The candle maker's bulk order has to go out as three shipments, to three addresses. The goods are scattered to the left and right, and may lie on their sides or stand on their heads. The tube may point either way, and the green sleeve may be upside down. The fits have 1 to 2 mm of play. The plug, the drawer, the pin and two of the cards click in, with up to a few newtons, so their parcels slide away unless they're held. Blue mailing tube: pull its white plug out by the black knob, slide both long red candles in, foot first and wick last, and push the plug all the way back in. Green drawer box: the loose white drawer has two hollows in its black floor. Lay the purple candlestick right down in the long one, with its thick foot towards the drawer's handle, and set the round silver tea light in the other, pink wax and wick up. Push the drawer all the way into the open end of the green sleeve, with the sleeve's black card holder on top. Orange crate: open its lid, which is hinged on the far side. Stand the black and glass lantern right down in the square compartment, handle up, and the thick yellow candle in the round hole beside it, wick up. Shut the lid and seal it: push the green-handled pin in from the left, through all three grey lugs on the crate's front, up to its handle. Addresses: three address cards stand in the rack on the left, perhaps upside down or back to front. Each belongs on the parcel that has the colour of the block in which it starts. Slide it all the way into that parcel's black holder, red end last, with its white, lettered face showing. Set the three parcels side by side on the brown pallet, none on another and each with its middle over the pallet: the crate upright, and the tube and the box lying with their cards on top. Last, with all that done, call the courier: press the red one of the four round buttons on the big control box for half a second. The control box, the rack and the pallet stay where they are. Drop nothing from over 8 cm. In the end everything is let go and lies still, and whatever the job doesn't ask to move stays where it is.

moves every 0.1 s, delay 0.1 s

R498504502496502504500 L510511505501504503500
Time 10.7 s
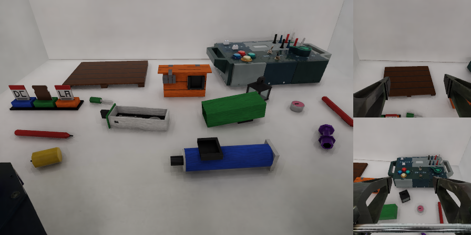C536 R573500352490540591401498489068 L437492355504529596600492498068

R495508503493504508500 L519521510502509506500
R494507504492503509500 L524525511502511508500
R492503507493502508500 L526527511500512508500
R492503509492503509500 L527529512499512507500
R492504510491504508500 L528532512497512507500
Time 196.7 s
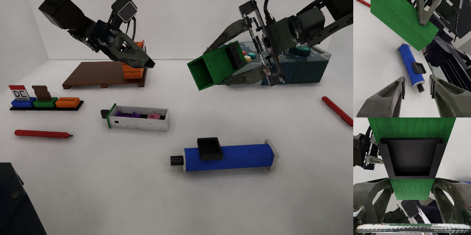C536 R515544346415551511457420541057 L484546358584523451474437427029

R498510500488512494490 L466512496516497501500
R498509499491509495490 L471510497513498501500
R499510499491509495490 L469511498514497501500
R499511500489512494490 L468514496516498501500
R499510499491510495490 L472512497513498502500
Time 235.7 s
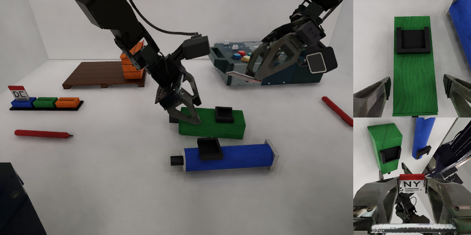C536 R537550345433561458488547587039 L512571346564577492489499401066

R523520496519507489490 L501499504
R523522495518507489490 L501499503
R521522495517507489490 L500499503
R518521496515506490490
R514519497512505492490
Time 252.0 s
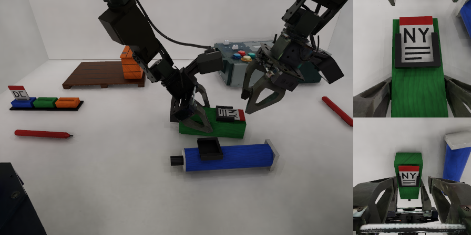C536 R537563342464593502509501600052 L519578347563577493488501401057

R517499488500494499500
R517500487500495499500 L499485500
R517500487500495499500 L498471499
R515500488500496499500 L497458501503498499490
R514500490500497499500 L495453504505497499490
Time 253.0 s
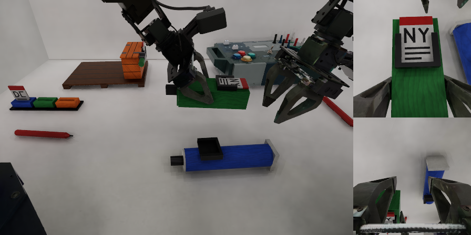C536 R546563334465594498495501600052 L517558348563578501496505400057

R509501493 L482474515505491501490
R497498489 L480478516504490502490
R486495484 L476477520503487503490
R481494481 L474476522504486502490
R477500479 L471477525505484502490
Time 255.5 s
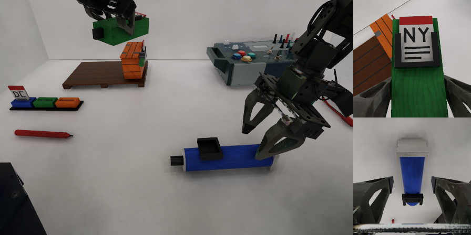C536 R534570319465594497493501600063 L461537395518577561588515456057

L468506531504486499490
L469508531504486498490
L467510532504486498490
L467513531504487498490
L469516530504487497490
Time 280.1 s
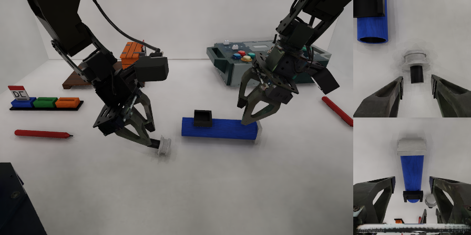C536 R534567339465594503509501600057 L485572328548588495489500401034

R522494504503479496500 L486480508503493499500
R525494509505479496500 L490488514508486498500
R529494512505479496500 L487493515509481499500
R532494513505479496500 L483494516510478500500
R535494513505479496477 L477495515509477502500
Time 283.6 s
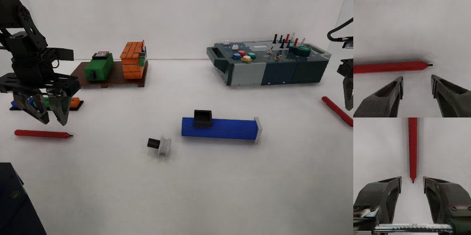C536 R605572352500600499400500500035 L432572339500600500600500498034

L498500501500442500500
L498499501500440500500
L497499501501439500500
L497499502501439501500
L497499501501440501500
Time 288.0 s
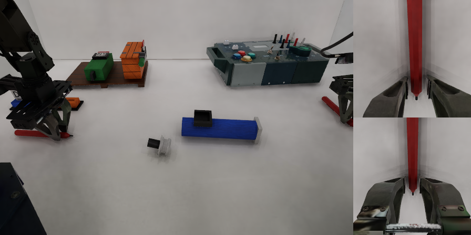C536 R605582353500600500400500500017 L432582339499600501510499599017

R500470498500500500494 L500471499500500499494
R496459500501503500494 L500473501501505500494
R492456500501506500494 L499482501501509500494
R489457500501509500490 L499489502500512500490
R489469501501506500490 L498493502500509500490
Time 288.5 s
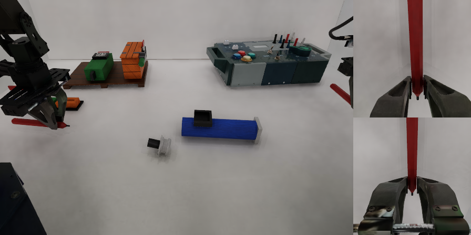C536 R605570352500600499400500506013 L432575339500600500519500598013

R483473502501506500490 L498494503501509500490
R476470502501508500490 L498494504501511500490
R471466503501510500490 L499493506501513500490
R478475503501506500490 L498493506502509500490
R475479502502507500490 L498493508502509500490
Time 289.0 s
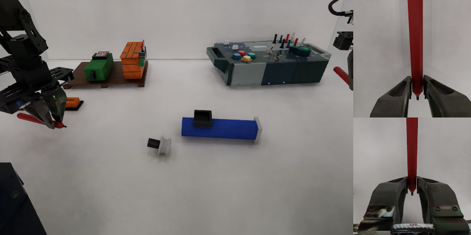C536 R595557351500600498402501521013 L432573338500600498538501593013

R469479502502509500490 L498493509502511500490
R462476502501510500490 L498493509502513500490
R472483500500506500490 L498494508502509500490
R471485501501506500490 L498494507502509500490
R467485501502509500490 L498494509502511500490
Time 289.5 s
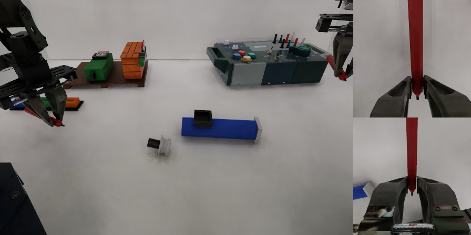C536 R584550351500600498406501534013 L432572339500600498552502585013

R459483501502509500490 L498493510503513500490
R469486502501506500490 L498494509503509500490
R469489502501506500490 L498494509502509500490
R466489501501509501490 L497493509502511500490
R458488500501509501490 L498494509502513500490
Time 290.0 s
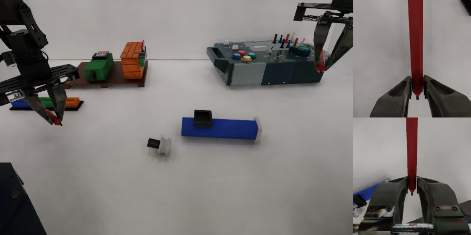C536 R569545350501600498414501550013 L432571340500600498569502573013

R468490500501506500490 L497494509503509500490
R468492501501506500490 L498494509502508500490
R465493501501509500490 L498494509502510500490
R458494500501509500490 L498494509502513500490
R468496499500506500490 L498494509503509500490
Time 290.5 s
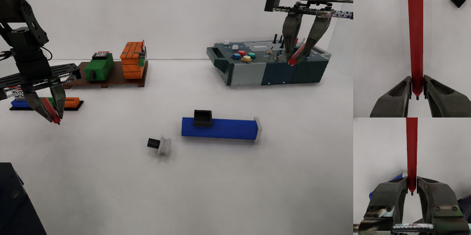C536 R556542350500600499422500562013 L432571341500600498580501560013

R468497499500506500490 L497494509503509500490
R464498500500508500490 L497494510502511500490
R456499499500509500490 L497494510502512500490
R467499499500506500490 L498494509502509500490
R468500498500506500490 L497495509502509500490
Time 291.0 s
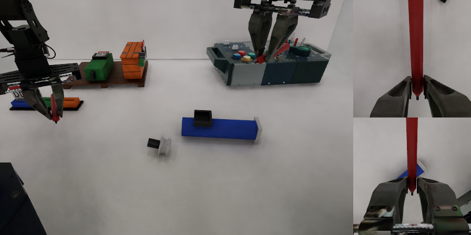C536 R541541349500600499431500573013 L432570342500600498590501545013

R463501499500508500490 L497495509502511500490
R457502498500509500490 L497495509502512500490
R467502498500506500490 L498496509502508500490
R468503498500507500490 L498496508502508499490
R464504498500509500490 L497496509502511500490
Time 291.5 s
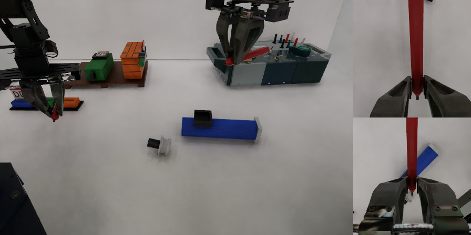C536 R526542349500600500443500582013 L432570343500600498596501528013

R457505497500510500490 L497496508502512500490
R467503497500506500490 L497496509502509500490
R467504498500506500490 L497496508502509500490
R464507498500509500490 L497496509502510500490
R458508496500510500490 L497496508502512500490
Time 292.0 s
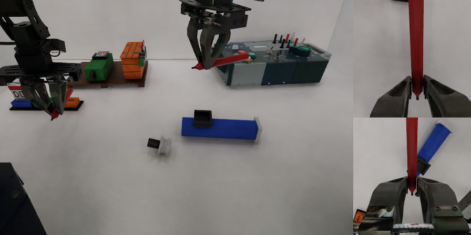C536 R510545348500600500458500591013 L431569344500600499600500508013

R468506496500506500490 L497497508502509500490
R468507497500506500490 L497497508501508500490
R465510497500509500490 L497496509501511500490
R459512496500510500490 L497497508501513500490
R469509496500507500490 L497497508502508500490
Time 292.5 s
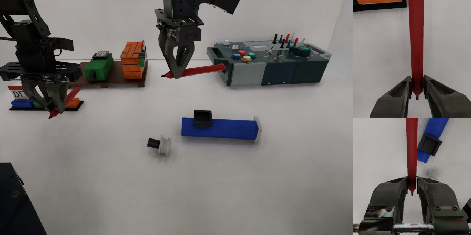C536 R497549348500600499471501596013 L431569345500600498600500491013

R470511496501507501490 L497497508502508500490
R468515497501509501490 L497497509502511500490
R462519497501510501490 L497498508501512500490
R471513496500507500490 L498499506501508500490
R474517496500507500490 L497497508501508500490
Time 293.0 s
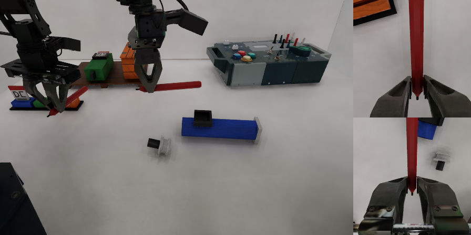C536 R483557346500600499488501599013 L431569346500600499596500472013

R475523497501509501490 L497497508502511500490
R473527496501509501490 L497498508501512500490
R477519496501506501490 L497498508502508499490
R485517496501504501490 L497498507502507499490
R490516498501504501490 L497498507502506500490
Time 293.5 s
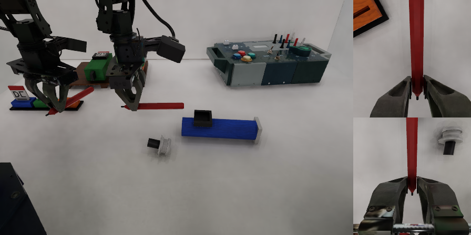C536 R475568345501600499501501600013 L431569347500600499590499455013

R493516499500504501490 L497498506501505500490
R493513498 L498498507501505500490
R493509497501501501490 L498498507502504500490
R494507497501502501490 L498499505
R494505497 L498499505501502500490
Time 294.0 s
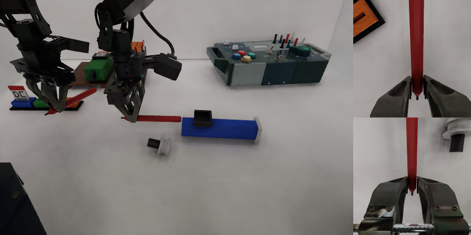C536 R474575346500600499507501600013 L431569347500600499586500448013

R495506497 L498498506
R495505497500500500490 L498498506501502500490
R495504498501501500490 L498498506502502500490
R495502497 L498498505
R495498497 L498498505
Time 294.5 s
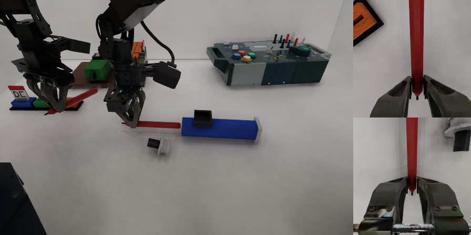C536 R474579346501600500510500600013 L431569347500600499584500445013

R495497497 L498498505
R496497497 L498498505
R496496498 L499498504
R496497498 L499499502
R497496498 L500499502
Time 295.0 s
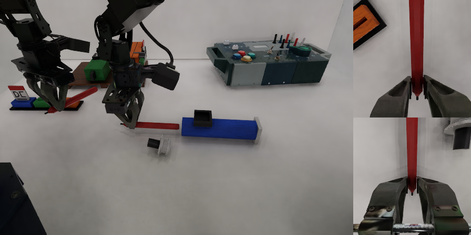C536 R473579345500600500509500600013 L431569348500600500584500445013

R499497500
R499498500
R499498500
R500498501
R500498501
hold
R500498501
hold
R500498501
R499498501
hold
R504499499
R506498500
R509499500
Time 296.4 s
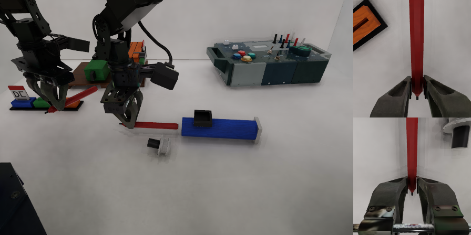C536 R473578345500600500509500600013 L430568348500600500584500446013

R511500500
R519501500
R525501500
R529502501
R530503500
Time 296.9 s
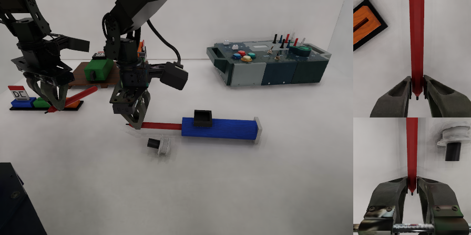C536 R478578343500600500509500600013 L430568348500600500584500446013

R530502500
R530502500
R529503500
R525503499
R522504499
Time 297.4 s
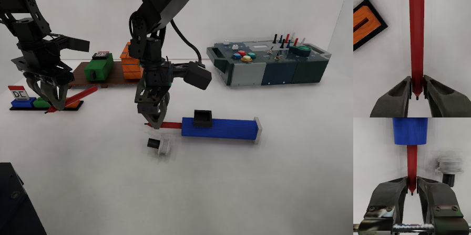C536 R489577343499600501509499600013 L430568348500600500584500446013

R515503500
R514505499
R514505500
R514505499
R515504499
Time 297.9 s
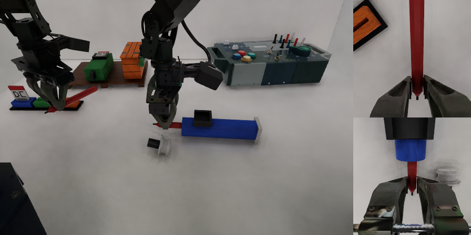C536 R494577343499600501509499600013 L430568348500600500584500446013

R515504500
R514504500
R512505499
R509505500
R507504499
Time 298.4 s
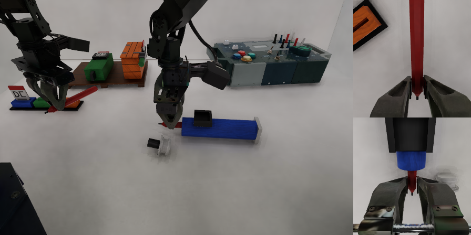C536 R496577342499600501509499600013 L430568348500600500584500446013

R507505500
R506504500
R506504501
R504503500
R502503499
R501502498
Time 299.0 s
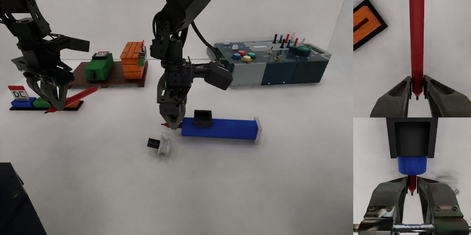C536 R498578343500600500509500600013 L430568348500600500584500446013

R501502499
R501502500
hold
R500502499
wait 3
R500502500500500500514 L506498499499508500490
R501502500500500500513 L511497499499516500490
R501494500500500500510 L519497499500521500490
R501488499 L525499499500522500490
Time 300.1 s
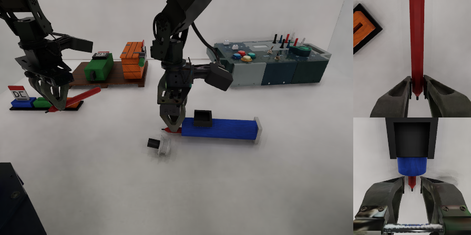C536 R498578343500600500509500600024 L432568348500600499577500436013

R500474499 L528500498500523500490
R499460501 L530502496500522500490
R499467501 L521501497500514500490
R510474502501500508500 L519502496500513500490
R522477501502500514500 L520503496500514500490
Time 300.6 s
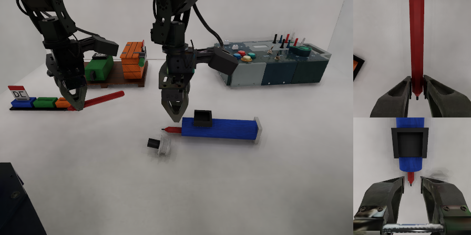C536 R500570341500600499508501600025 L443568348500600500555500417013

R526479502502502515500 L520504496499514500490
R531485501502503514500 L521505495499514500490
R534490498502502514500 L521506495499514500490
R536490498502502514500 L523507495499515500490
R539493499501502514500 L526508495498517500490
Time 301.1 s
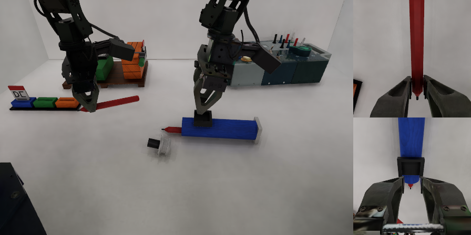C536 R513564341480598501506500600025 L451568347500600501537501407013

R539495499501502514500 L528509497499518500490
R531498499501504511500 L523508497499514500490
R526500499501504511539 L522509497499513500490
R522502497500502510539 L522509497499514500490
R521502499500504509524 L521510497499513500490
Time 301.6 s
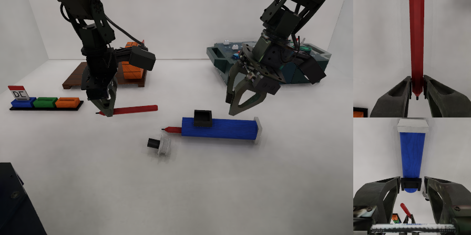C536 R528563340463593502505500600049 L462571346500600501514501401013

R514501500499504506505 L516507498499509500490
R509503499499503505500 L512508497499507500490
R506505498500501505500 L511509498499507500490
R506506500500502505500 L511509497499508501490
R505507498499502504500 L510508498499506501490
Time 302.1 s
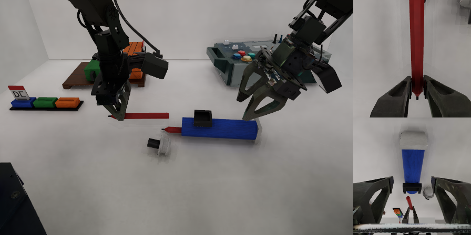C536 R534565340454589504507499600063 L468574345500600500500500400013

R505508498498502503500 L510508498499506500490
R505508498498501503500 L509508498499506500490
R505508498498501503500 L509508498499506500490
R504506498499501503500 L508506498500505500490
R502505498 L505505498500503500490
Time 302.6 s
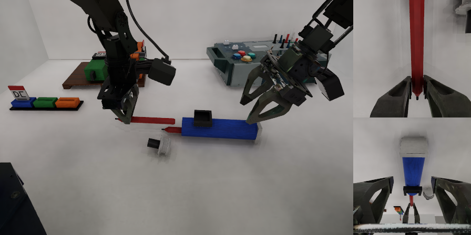C536 R536566340451587504507499600063 L471575345500600500493500400013

R501504497 L503504498
R500502498 L501504497
R500502498 L500504497
R501502498 L501503498
R501502498 L501503498
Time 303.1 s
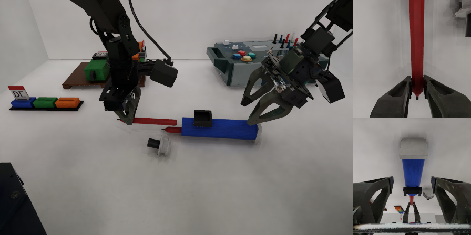C536 R536567340450586504508499600063 L472576345500600501491501400013

L501502498
hold
hold
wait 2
L504499501
L507499500
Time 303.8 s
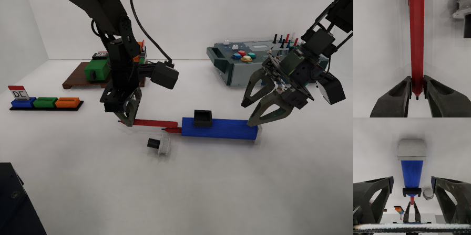C536 R536567339450586504508500600063 L472577345500600500491500400013

L509499500
L510499499
L515499498
L521499498
L524500497
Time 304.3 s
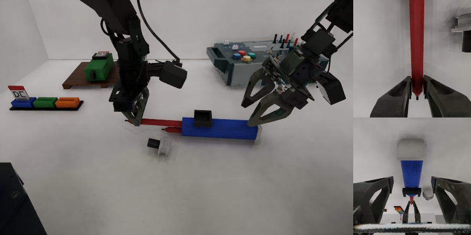C536 R536567339450586504508500600063 L478576344500600500491500400013

L524500498
L524500499
L524500498
L523499498
L519499499
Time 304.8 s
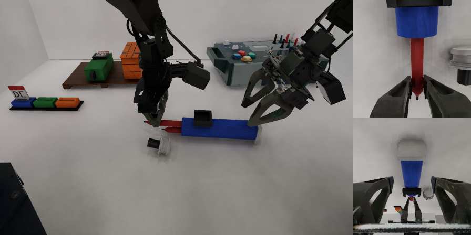C536 R536567339450586504508500600063 L488576343500600500490500400013

L516499499
L510499500
L508499501
L507499501
L509499500
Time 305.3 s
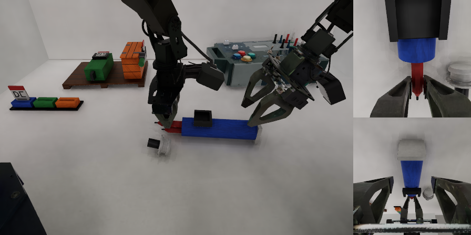C536 R536567339450586504508500600063 L494577343500600500490500400013

L509499500
L509498500
L508499500
L506499501
L503499501
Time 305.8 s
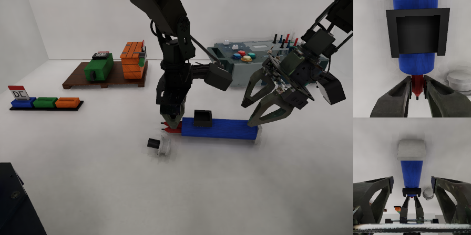C536 R536567339450586504508500600063 L498577342500600500490500400013

hold
L500498501
L500498501
L500498501
L500498501
hold
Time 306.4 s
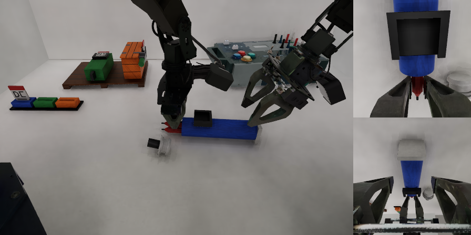C536 R536567339450586504508500600063 L498577342500600500491500400013

R496507501 L500499500500500501514
R492514500 L500498501500500500513
R493511501 L502491501501501499509
R494504501 L502483503
R496500501 L501472502
R497499502 L499465500
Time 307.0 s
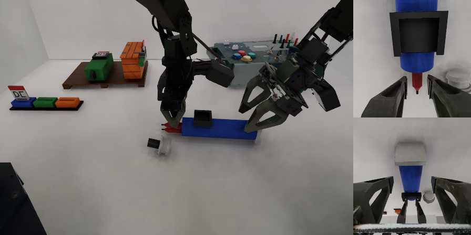C536 R535571339450586504509501600063 L498572343500600500491500400024

R498500501 L493470495499501493500
R497499501 L488478490499500485500
R498499502 L478488485498498481500
R498499502 L473494482497497480500
L472500480497496480500
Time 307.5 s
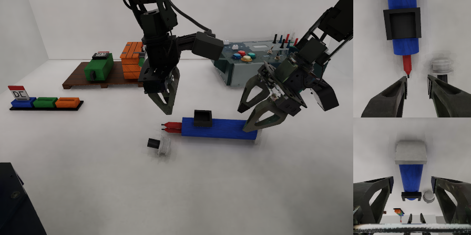C536 R534571339450586504508500600063 L493563338520598498487501401024

L474503480497495482500
L482503487497495489500
L486506488497495490514
L487508487498498490514
L486509488497497491508
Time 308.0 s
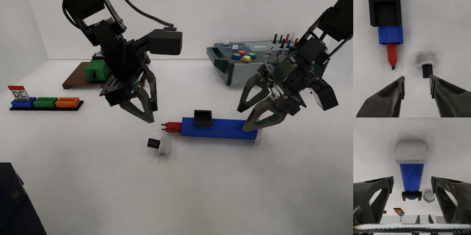C536 R534571339450586504508500600063 L487564332539592497488502401033

L490510491497496493500
L493511491496497494500
L494513491496498496500
L494513491496498496500
L495513490496498497500
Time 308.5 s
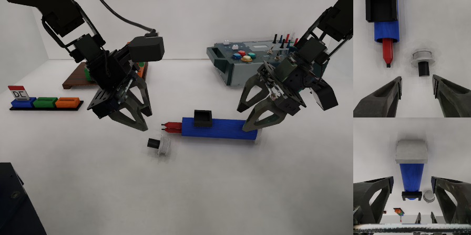C536 R534571339450586504508500600063 L484566331549587498489504401037

L494513491496498497500
L494511491496498498500
L495508492496498499500
L496506492496499500500
L496505492496500500500
